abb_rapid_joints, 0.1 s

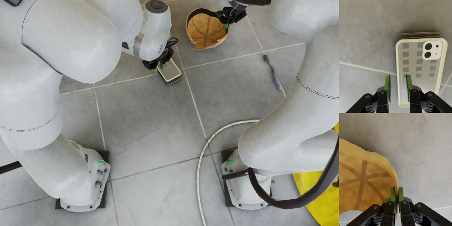R joints -1 30 4 -110 -3 139 0, 623 -280 71, -1 0 -100, 9 -100 0, 6. L joints -45 19 11 -137 -11 155 -55, 421 32 39, 0 0 -100, 51 -86 0, 30. Camera -118 23 920, 35 -4 -94, -1 -100 4
T_ROB_R: MoveAbsJ [-1.1,29.7,3.7,-110.4,-3.1,139.2,-0.3], vmax, fine, tool0;
T_ROB_R: g_MoveTo 6.4;
T_ROB_L: MoveAbsJ [-45.0,19.0,11.1,-136.7,-10.7,154.8,-54.9], vmax, fine, tool0;
T_ROB_L: g_MoveTo 29.8;

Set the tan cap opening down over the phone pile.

T_ROB_R: MoveAbsJ [-1.0,29.6,3.7,-110.4,-3.2,139.2,-0.3], vmax, fine, tool0;
T_ROB_R: g_MoveTo 0.2;
T_ROB_L: MoveAbsJ [-45.6,18.9,11.6,-136.8,-9.9,154.6,-55.7], vmax, fine, tool0;
T_ROB_L: g_MoveTo 29.9;
